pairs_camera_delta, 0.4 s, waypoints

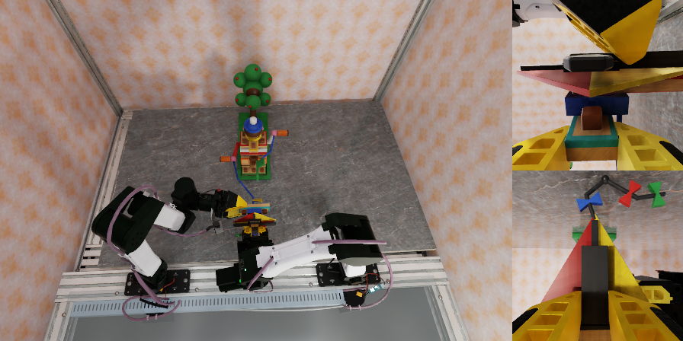R -4 183 864, -4 -49 87, -100 5 -1, 20. L -41 113 872, 99 11 -6, 0 52 86, 31. Camera 956, 0 -52 -85

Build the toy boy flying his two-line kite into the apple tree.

R: position x=-4 y=+10 z=+14 rotation rx=+0.2 ry=+0.5 rz=-0.3 grip=-20 | L: position x=+0 y=+2 z=+5 rotation rx=+0.5 ry=-0.1 rz=-0.4 grip=-31
